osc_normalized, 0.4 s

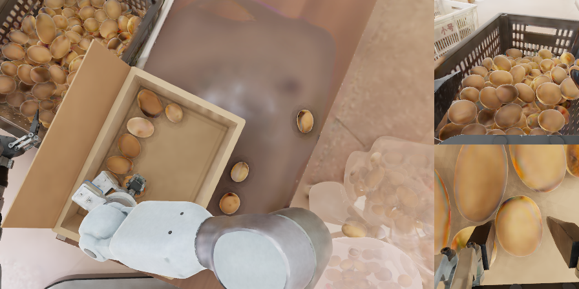R 349 -53 30, 19 -6 -98, 74 -64 18, 54. L 543 207 103, 95 -16 -27, -16 -99 0, 101. Camera 437 -155 1000, 2 -12 -99, 0 -99 12

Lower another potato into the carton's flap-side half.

[-0.010, -0.002, 0.190, 0.006, -0.010, -0.015, -0.06, 0.000, 0.000, 0.000, 0.000, 0.000, 0.000, -1.00]
